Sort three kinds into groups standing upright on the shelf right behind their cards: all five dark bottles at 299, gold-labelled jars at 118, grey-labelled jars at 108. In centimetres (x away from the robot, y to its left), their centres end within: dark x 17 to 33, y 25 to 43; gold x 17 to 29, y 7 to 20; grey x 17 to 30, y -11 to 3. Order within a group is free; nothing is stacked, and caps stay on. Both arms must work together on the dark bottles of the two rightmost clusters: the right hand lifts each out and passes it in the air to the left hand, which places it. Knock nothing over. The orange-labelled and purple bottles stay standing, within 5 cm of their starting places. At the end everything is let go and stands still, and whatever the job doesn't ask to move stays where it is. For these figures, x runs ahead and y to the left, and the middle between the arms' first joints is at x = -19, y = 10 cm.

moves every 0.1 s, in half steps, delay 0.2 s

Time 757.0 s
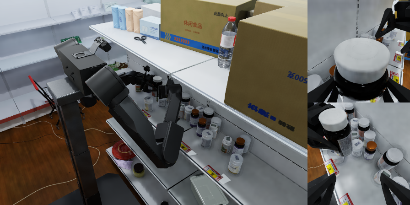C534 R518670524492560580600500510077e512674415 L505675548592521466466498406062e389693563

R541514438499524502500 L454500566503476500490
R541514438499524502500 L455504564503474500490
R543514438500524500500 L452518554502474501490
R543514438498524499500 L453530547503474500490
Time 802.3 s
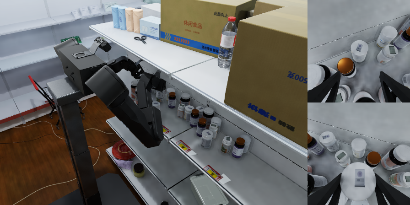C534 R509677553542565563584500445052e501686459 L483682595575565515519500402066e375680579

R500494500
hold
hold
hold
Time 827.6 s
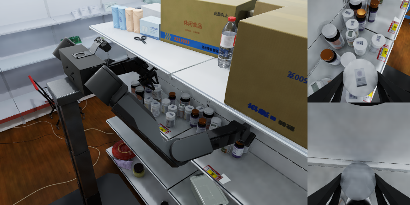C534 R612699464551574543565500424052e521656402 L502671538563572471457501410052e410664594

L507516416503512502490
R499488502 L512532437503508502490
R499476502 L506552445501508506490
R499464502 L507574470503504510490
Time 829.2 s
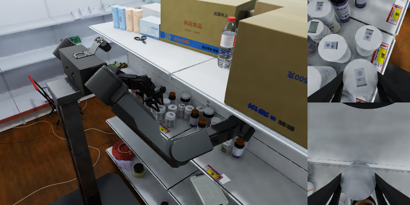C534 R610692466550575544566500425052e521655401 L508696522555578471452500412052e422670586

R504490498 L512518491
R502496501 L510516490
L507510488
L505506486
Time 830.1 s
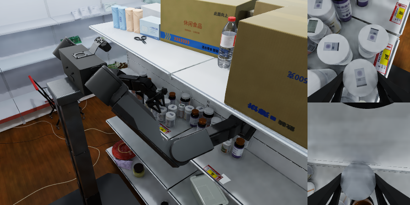C534 R611690466550574544566500425052e521655401 L510699523554578470452500412052e422670585

L501506498
L500506500
L500506500
L499504502
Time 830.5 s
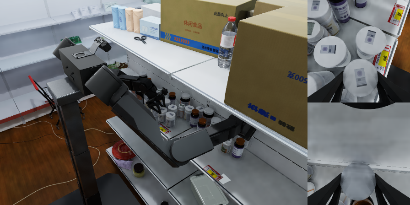C534 R611690466550574544566500425052e521655401 L511699521554578470451500413052e423670584

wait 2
R493486510
R484470518500496500490
R472454534501488498490
R470448537502486497490
R466448537502486494490
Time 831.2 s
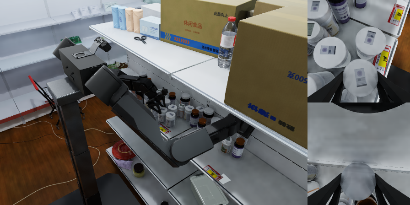C534 R609687468549575545567501425052e521654401 L511699521554578469451500413052e423670584

R461452536501486496490
R449458532502486497490
R445464524502486497490
R436474510500486497490
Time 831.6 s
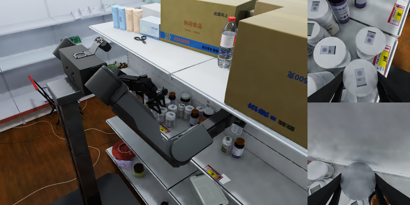C534 R602677476546573551573501432052e521654400 L511699521554578469451500413052e423670584

R428496497497488500490
R421506489496488502490
R422508485494488501490
R423512483494488501490
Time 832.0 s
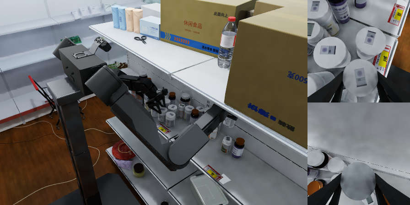C534 R591670479543571556579501438052e518653395 L511699521554578469451500413052e423670584

R422516485494488501490
R422524487493488502490e463510466
R422528492494488505490e464512471
R424532499495490504490 L499502502500500500514
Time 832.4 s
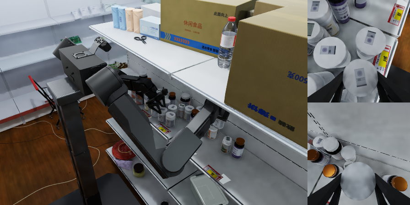C534 R577670476539572558583500444052e512653387 L511699521554578469451500413052e423670584

R422536502495488504490 L499502502500500500514
R424540506495486504490 L499482502500500500513
R428538507493488502490 L500450497
R431538516494488501490 L511430498498492493500
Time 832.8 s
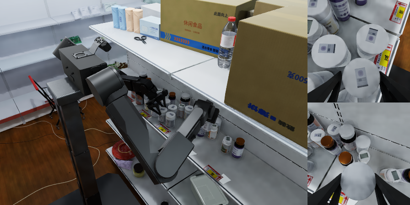C534 R563674477533574559587501451052e507655383 L510701522553579470451500413063e424670584

R430542528496486502490 L523416499495486486500
R431546536499486504490 L538416503493480480500
R430548541499486504490 L548426516494472478500
R434548539498486503490 L551446528494468481500
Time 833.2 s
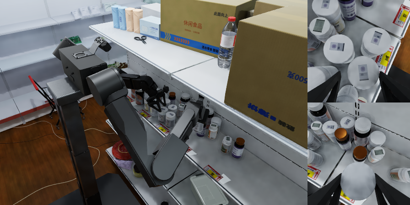C534 R553678480529574560591498458052e504657382 L512695524555580475460499408065e425670584

R435546541499486504490 L553458532494466481500
R436548543499486504490 L556468539494466481500
R436546543500486503490 L555476543495466484500
R440548541498486503490 L554482548497464483500e519522464
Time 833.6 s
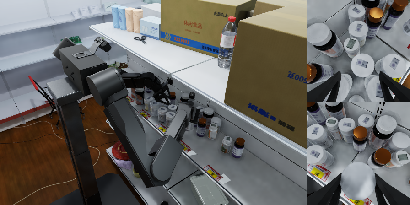C534 R543684489524574563594499465052e503663386 L522688532568573489483501401065e428671581

R448550534498488503490 L552480541497468483500e521520461
R463540520498492503490e484528515 L531486518494480491500
R476536509 L530486517497484490500
R484536505 L533482522498484489500
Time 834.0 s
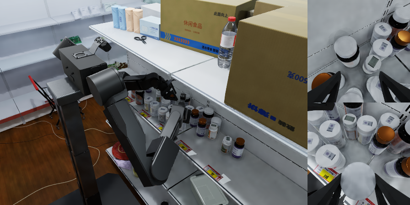C534 R534691496519573565596499473052e502669391 L532687541574567505506501400065e432674575

R482540501496498505490 L533484519497484490500
R477542501496496505490 L528482516500488490500
R482536497495498504490 L520480510499492492500
R485532497494500505490 L517480507499494492500
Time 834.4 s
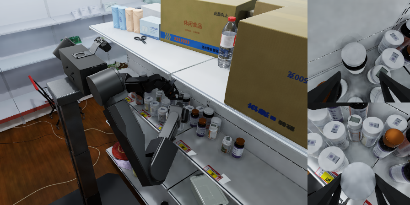C534 R532693499518572567597498475052e501671393 L537688545575565513517501401065e435675572

R485530497496500505490 L520478507499494492500
R487530498 L521478505499494492500
R485532497495500504490 L521476505499494492500
R484532498495498504490 L521476505499494492500
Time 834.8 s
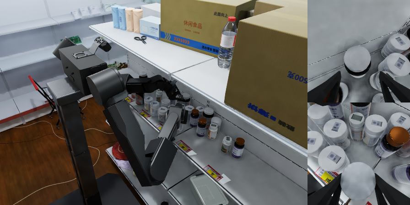C534 R532694499518572567597499476052e500672393 L539689546575564517521501402065e436675570

R482532497496498505490 L521474508500494490500
R486528495496500505490 L516472505499498492500
R488526493494500505490 L510472503498500493500
R488524493495500504490 L509470502499498492500
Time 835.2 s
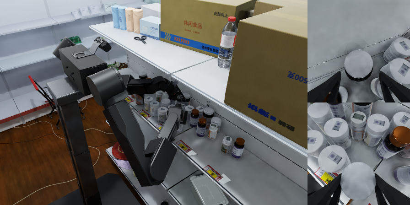C534 R531695500517572567597499476052e500672393 L541690547575563520525501403065e438675568

R489522494 L507472500500498493500
R489522494 L507474498499500494500
R491518496 L508472496498502493500
R494510498 L507474498498500493500
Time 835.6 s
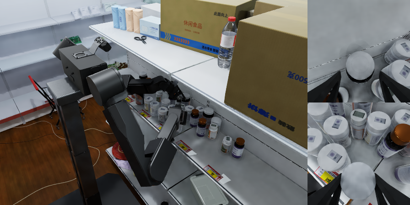C534 R530697500517573566597499476052e500673393 L542689548575562520525501403065e438675568

R498504499 L503484500
R498504499 L500490493
L501492496
hold
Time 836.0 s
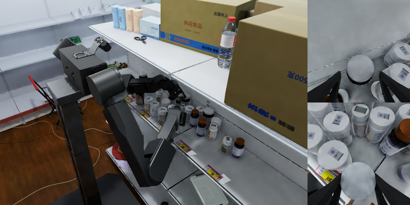C534 R530698499516574566597500476052e499673393 L542687548576561520526500403065e439675568

hold
hold
R500500500500500500515 L510508503
R500500500500500500515 L522516507
